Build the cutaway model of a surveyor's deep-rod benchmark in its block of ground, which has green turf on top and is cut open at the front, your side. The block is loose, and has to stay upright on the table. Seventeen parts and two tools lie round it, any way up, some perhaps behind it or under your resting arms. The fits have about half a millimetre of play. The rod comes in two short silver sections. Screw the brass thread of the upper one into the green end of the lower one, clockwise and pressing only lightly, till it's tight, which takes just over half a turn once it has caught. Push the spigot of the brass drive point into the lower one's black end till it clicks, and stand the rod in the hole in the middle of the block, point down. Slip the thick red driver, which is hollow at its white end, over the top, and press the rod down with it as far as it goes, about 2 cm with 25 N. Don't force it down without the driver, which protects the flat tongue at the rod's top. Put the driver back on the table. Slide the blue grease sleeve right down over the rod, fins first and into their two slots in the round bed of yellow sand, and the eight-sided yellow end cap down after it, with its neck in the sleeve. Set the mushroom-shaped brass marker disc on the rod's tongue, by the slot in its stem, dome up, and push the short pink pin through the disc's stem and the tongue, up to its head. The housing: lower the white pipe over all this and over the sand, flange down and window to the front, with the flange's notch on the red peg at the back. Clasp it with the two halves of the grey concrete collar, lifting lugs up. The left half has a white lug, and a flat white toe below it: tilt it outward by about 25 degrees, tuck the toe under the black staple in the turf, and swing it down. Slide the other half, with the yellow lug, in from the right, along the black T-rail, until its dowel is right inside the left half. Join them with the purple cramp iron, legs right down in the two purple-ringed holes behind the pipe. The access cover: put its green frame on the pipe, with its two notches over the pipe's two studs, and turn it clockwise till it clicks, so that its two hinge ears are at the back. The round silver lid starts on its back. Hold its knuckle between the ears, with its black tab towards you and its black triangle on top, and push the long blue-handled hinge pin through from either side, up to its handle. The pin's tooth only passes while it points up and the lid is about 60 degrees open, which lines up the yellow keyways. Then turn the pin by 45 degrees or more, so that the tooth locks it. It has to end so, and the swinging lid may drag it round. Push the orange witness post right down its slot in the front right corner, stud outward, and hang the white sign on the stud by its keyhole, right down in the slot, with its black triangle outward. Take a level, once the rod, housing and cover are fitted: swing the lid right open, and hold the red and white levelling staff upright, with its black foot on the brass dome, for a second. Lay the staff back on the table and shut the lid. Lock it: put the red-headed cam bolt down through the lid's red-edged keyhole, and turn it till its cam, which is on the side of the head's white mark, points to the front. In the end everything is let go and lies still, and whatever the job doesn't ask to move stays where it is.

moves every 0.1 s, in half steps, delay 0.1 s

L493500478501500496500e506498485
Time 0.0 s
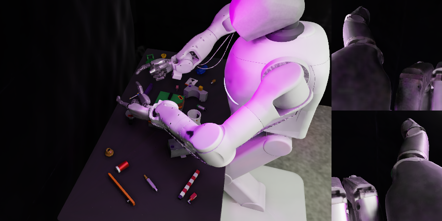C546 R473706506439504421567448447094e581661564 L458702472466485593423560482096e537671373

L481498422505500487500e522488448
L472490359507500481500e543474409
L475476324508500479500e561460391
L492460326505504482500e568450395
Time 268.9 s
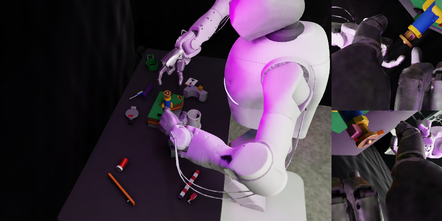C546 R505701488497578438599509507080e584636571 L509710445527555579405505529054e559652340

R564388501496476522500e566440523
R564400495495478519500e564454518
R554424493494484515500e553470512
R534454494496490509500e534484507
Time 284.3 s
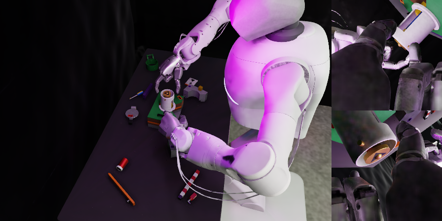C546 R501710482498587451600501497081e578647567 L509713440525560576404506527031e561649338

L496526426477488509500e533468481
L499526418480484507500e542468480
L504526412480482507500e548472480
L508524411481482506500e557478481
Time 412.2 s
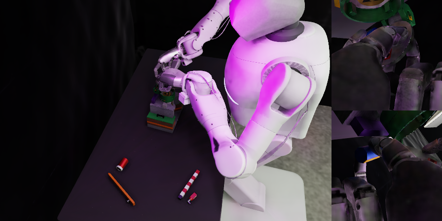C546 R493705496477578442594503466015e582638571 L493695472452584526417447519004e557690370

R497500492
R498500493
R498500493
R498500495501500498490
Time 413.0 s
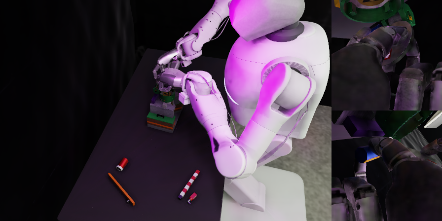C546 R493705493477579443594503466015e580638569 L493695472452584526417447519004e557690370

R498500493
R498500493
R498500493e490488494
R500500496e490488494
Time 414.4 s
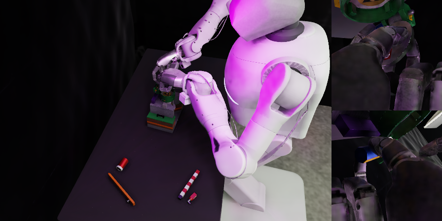C546 R492705490478579443594502467015e577637567 L493695472451583526418446518004e557690370

R497500492
R498500493
hold
hold
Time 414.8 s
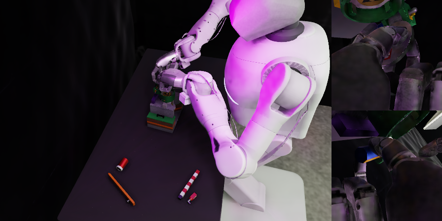C546 R491705489478579443594502467015e576637567 L493695472451583526418446518004e557690370

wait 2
R501500498497500492490
R500500500495500485490
R500500500491500477490
R500500500488502470490
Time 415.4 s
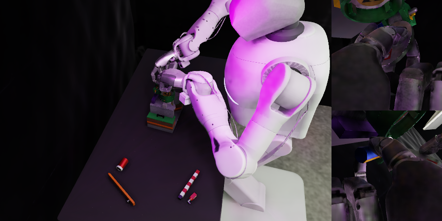C546 R491705488485579440594493467015e575637567 L493695472451583526418446517004e557690370

R501500498489500468490
R500500500489500468490
R500500500489500466490
R499498497489500466490
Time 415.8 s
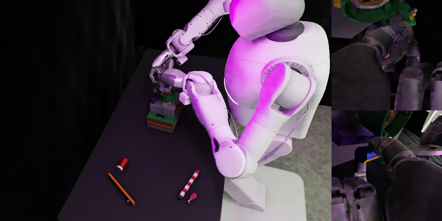C546 R491705488503574433589467468015e573636565 L493695472451583526418446517004e557690370

R499498497489498466490
R500500500489498466490
R501500498489500468490
R501500498489500468490e473488477
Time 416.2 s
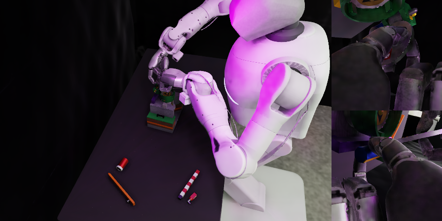C546 R491705488522565428577443472015e569636562 L493695472451583526418446517004e557690370

R501500498489500466490e470488472
R499500497489500466490
R501500498489500466490
R500500500489498468490
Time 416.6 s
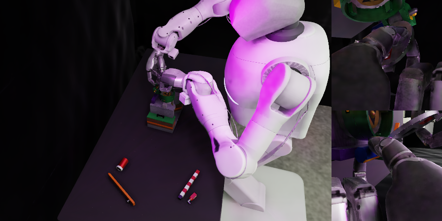C546 R491705488537551423559423477015e563636556 L493695472451583526418446517004e557690370

R498500499489498468490e466496459
R499500497489500466490e466492455
R501500498493500474490
R501500498494500483490
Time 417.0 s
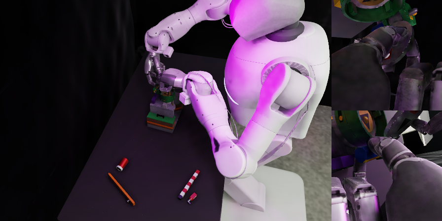C546 R491704488548533419537408485015e557636548 L493695472451583526418446517004e557690370

R501500498497500490490
Re494490489
Re494488493
hold
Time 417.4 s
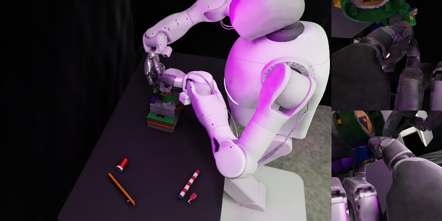C546 R491704488550530419533407486015e555637545 L493695472451583526418446518004e557690370

hold
hold
hold
hold
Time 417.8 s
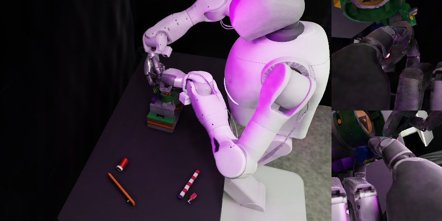C546 R491704488550530419533407486015e555636545 L493695472451583526418446517004e557690370

R500500500500500500514
R500500500500500500507
hold
hold
hold
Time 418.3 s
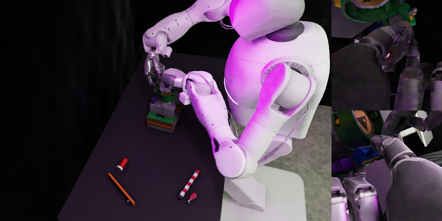C546 R491704488550530419533407486019e555636545 L493695472451583526418446518004e557690370

hold
R499500502500500500512
R499500502500500500512
R500500500500500500506
hold
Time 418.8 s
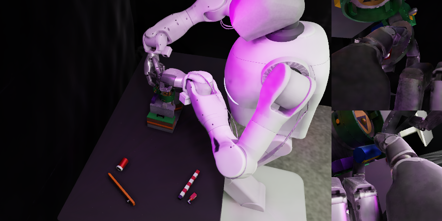C546 R491704488550530418533407486028e555636545 L493695472451583526418446518004e557690370

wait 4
R496494511
R492490521e492478486
R491488524e489474483 L497498501498498493499
R490488522 L496496500496498488499
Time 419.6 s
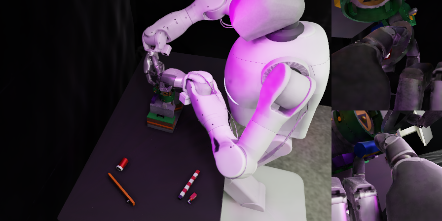C546 R490703491549530418533407486028e554634544 L493695472452584526417447518004e557690371

R494492515 L497498501497500490499
R498498506 L493496502494502483499
Re492486486 L490494505492502471499
Re491482484 L487494506491500469499
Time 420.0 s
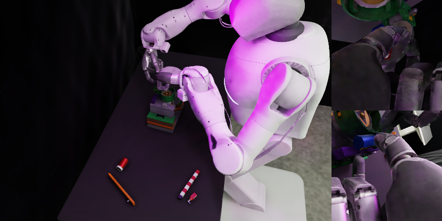C546 R489702494549530418533407486028e553633543 L492694472463590523411458520004e555691376

L487494506491500469499
L488494504489500468499e484510569
L488494504489500468499e488512577
L487500506494504470499
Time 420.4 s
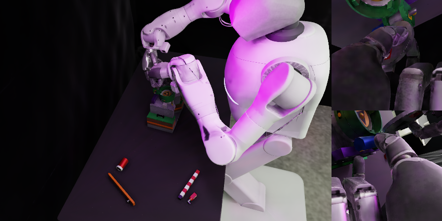C546 R489702493550530418533407486028e552631541 L489693473485598515404482522004e550692387

Re494488487 L492500503499504485499
Re494488487
hold
hold
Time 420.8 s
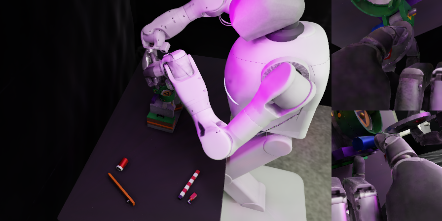C546 R489702494550530418533407486028e552630540 L487693474495599514403492523004e546690391

hold
L496502500499504491499
L495502502499504491499
hold
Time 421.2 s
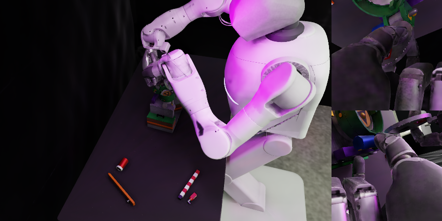C546 R489702494550530419533407486028e552630540 L487693474498599514403495525004e545689391

hold
hold
hold
L496502500498502493499
L496502500498502493499
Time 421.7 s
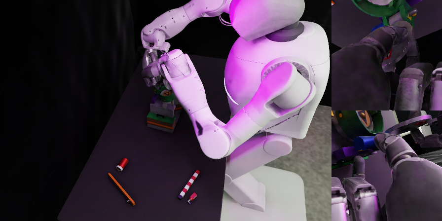C546 R489702494550530418533407486028e552630540 L486693474500599514403496526004e544688390

hold
hold
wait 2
L498502499500502494499
L498502499500502494499
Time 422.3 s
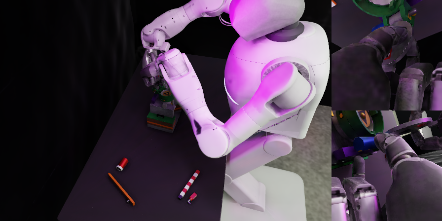C546 R489702494550530418533407486028e552630539 L486693474503599514404499527004e543686390

hold
hold
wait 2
R498490506 L497500501503500499514
R493480512 L497500501504500500508
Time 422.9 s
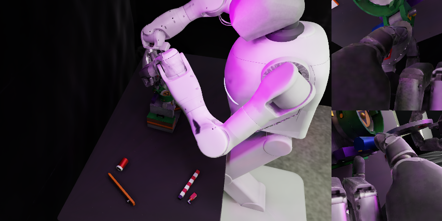C546 R489701494550530418533407486028e552629540 L485693474505599514404500527004e542685390

R490478515 L495502502505500498508
R492480514 L492498503507500498500
R494484510 L495496502e493488485
R496492505 L495498502506500500505e492486482
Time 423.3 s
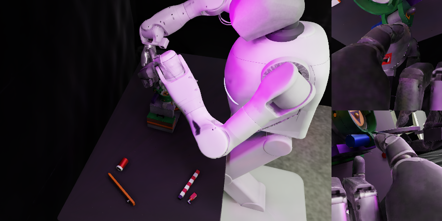C546 R487697496550530418533407486028e552628539 L485694475506598517404501528011e542685388

Re494492487 L491498501509500499505
Re494492487 L493498502507500498500
L493498502507500498500
L495494496
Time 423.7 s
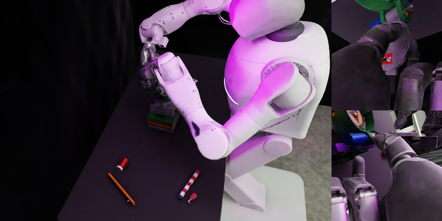C546 R487696497550530418533407486028e551627538 L483694475507597522404501528015e541683386

L494490489e491482479
L496490488e489478479
L494490487
L495490490
